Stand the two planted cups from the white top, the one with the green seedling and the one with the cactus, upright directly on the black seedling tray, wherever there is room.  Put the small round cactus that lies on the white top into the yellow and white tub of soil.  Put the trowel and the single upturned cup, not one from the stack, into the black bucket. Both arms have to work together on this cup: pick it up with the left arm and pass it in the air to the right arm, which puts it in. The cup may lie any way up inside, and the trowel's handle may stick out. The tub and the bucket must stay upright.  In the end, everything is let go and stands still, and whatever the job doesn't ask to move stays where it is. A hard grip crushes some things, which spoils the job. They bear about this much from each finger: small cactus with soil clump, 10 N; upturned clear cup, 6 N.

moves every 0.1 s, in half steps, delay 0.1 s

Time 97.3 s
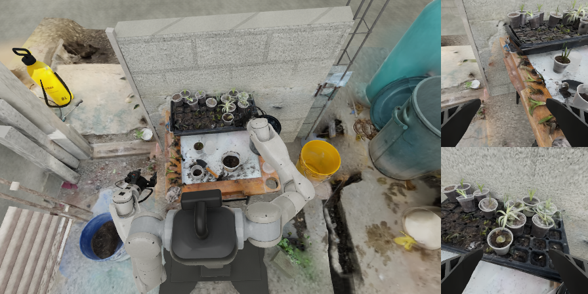C561 R528765448470557577594502535082e583743332 L404781374515557581598500482083e426771254

R527512486503490498500
R525508487503492498500
R522512487502494499500
R520512486501492502500
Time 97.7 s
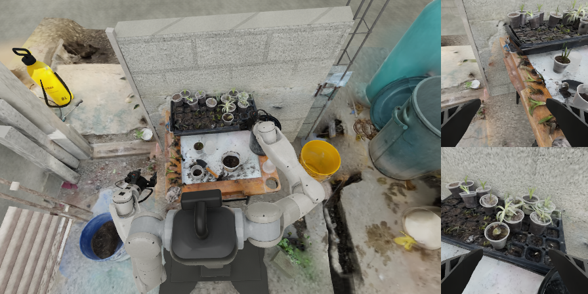C561 R533767445466555576591500541082e590738327 L404781374515557581598500482083e426771254

R524512486501492502500
R530512487502494499500
R525512487
R522512489502496499500
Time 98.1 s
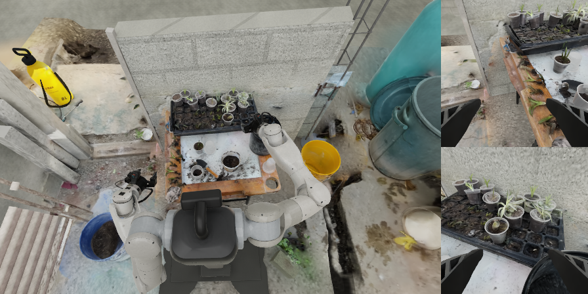C561 R538769443462554575589500545082e593735323 L404781374515557581598500482083e426771254

R517508490503494501500
R520508490
R518508491500498500500
R509506495
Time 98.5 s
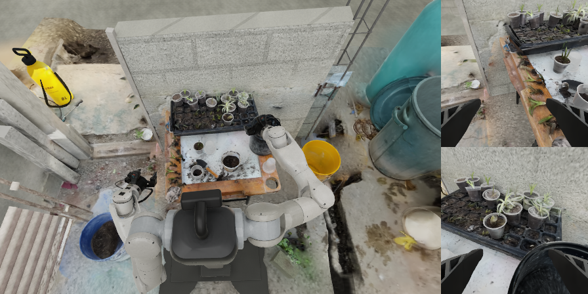C561 R541770441459553574587500549082e596733320 L404781374515557581598500482083e426771254

R522480489
R532454483
R524464490
R505490497
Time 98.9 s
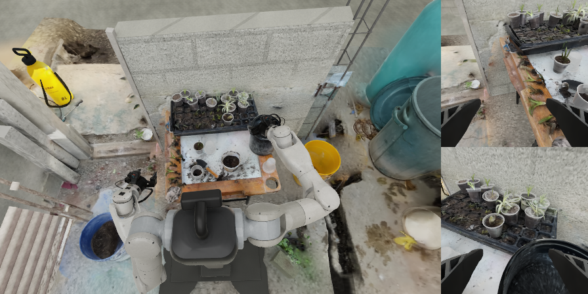C561 R546764439460553574588499548082e598730318 L404781374515557581598500482083e426771254

R496502498
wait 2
L505500504502502499500e499502503
L522502517501506495500e497506514
L548506537503514489500e490512529
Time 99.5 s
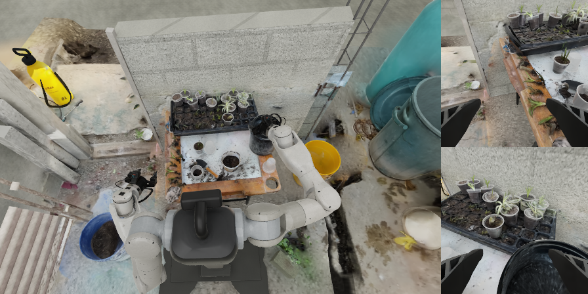C561 R545765438459553574588500548082e599729318 L406781375517556581598499480083e425772257

L573506552503522486500e484514544
L592508561504528484500e483516557
L613506568503536482500e481516570
L630506569501540483500e476514582
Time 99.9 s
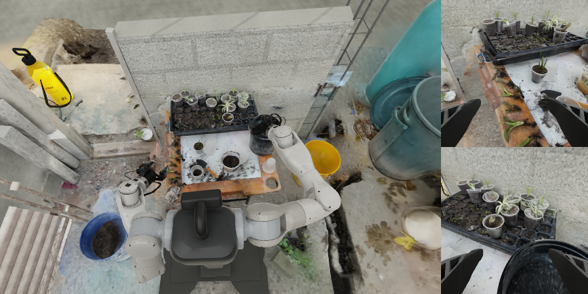C561 R545765438459553574588500548082e599729318 L422782385536551578593490463083e422774265

L641504565502544487500e473510588
L648506554500548488500e472502594
L647510543496550493500e472494601
L638518532494552501500e470486606
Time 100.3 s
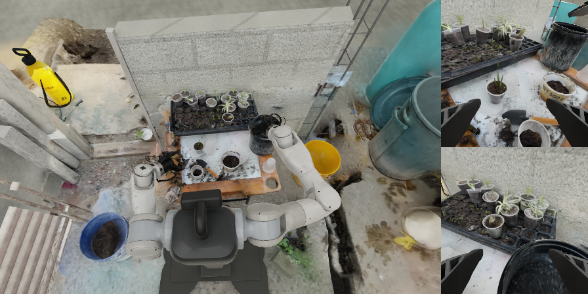C561 R545765438459553574588500548082e599729318 L456783399567546558571482432083e416775286

L623526520492550507500e469476605
L598540509488546512500e469468600
L571552502485542518500e468458596
L539558503487536524500e468450591
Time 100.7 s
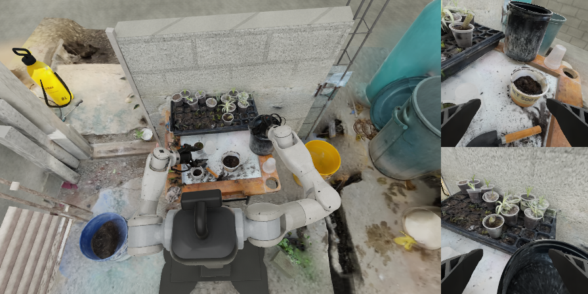C561 R545765438459553574588500548082e599729318 L478790401579556527544480413083e410769307

L507562503487530529500e470446583
L476564507483522531500e472442575
L450560514484516533500e474440566
L429554517486512532500e475440557
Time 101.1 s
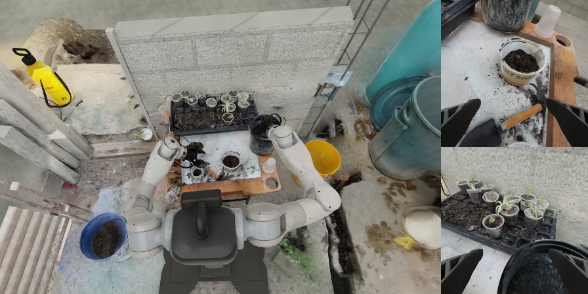C561 R545765438459553574588500548082e599729318 L477801401570571509533479408083e404759321

L416542520488506530500e477442547
L410532521491500528500e479446536
L415522521493498523500e481454527
L426514516492498518500e487462522
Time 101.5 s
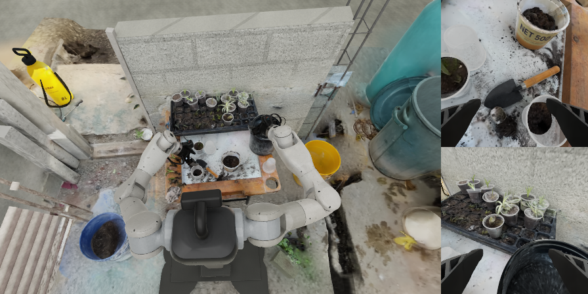C561 R545765438459553574588500548082e599729318 L460809405554584500533479408083e400748330

L443508513495498515500e493472516
L466504509498498508500e495484508
L485502502e497494502
L496500500
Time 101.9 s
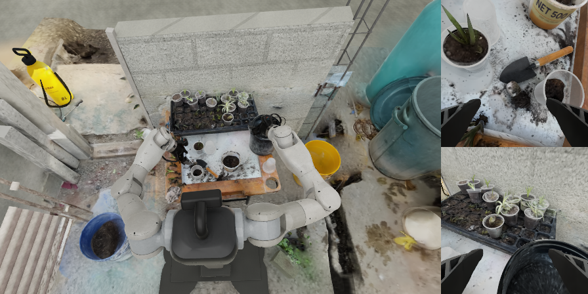C561 R545765438459553574588500548082e599729318 L450811407546589498536479409083e398743333

hold
hold
hold
L500500500500500500470
L500500500500500500470
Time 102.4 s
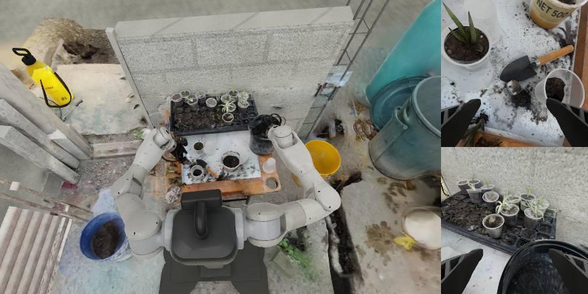C561 R545765438459553574588500548082e599729318 L450811407546589498536479409070e398743333

L500500500500500500483
hold
hold
hold
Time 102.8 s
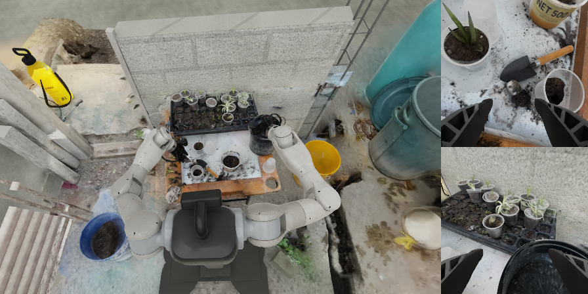C561 R545765438459553574588500548082e599729318 L450811407546589498536479409053e398743333

hold
L507516500500502500481
L516532500500506500481
L526552494500508500490
L526564494498506501500
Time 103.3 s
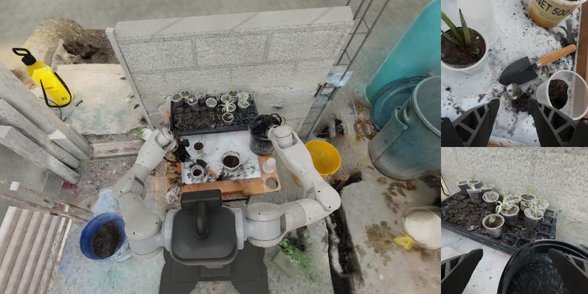C561 R545765438459553574588500548082e599729318 L454816407546589497533480408035e402744335

L525560492
L520550495
L512536497
L510524497
